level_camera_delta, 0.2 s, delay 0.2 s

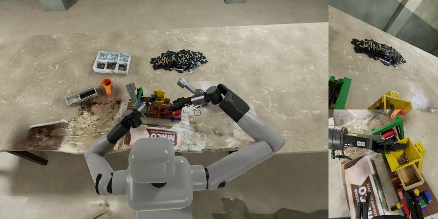R 42 949 544, -75 65 13, 40 29 87, 63. L -74 972 629, 38 44 81, 84 -53 -11, 18. Camera 1145, -1 88 48, 100 1 0

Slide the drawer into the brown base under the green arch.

R500500500500500500501 L486484474500500500501
